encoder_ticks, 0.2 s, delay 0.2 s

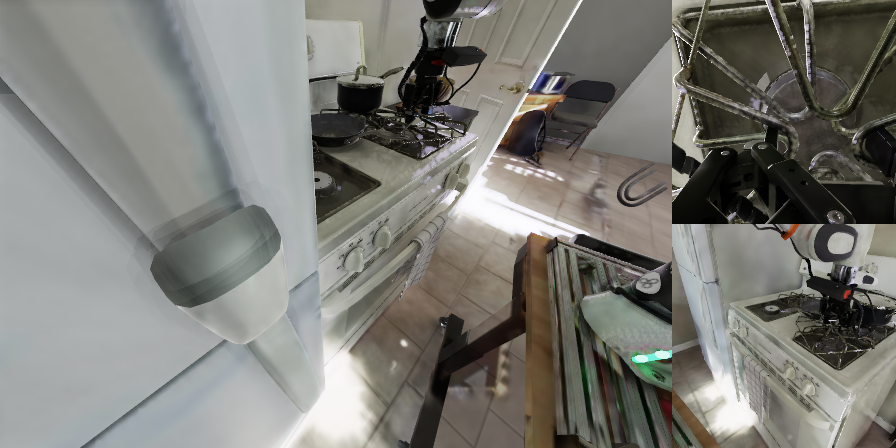R joints -8 20 -20 -105 8 123 -15, 562 -275 61, -2 2 -100, 30 95 1, 68. Camera 373 435 276, 40 -60 -70, -82 -57 2
1960,2276,1818,848,2140,3448,1883,68

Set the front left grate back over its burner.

1992,2193,1826,886,2096,3348,1921,27
